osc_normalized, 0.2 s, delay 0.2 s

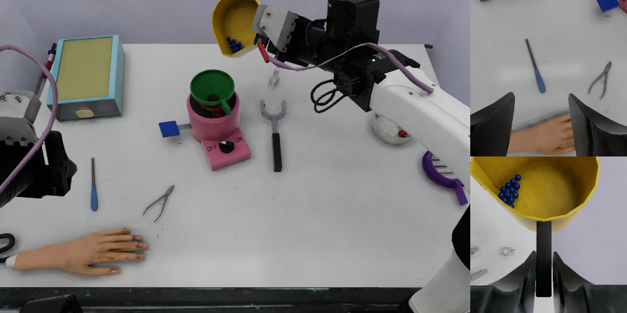R 503 -77 273, 71 63 -31, 60 -31 74, 14. L 248 319 219, 81 -6 -58, -8 -100 -1, 54. Camera -35 16 727, 51 -1 -86, -1 -100 1

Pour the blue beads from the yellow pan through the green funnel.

[0.020, 0.022, -0.026, -0.019, -0.013, 0.024, 1.00, 0.000, 0.000, 0.000, 0.000, 0.000, 0.000, -0.18]
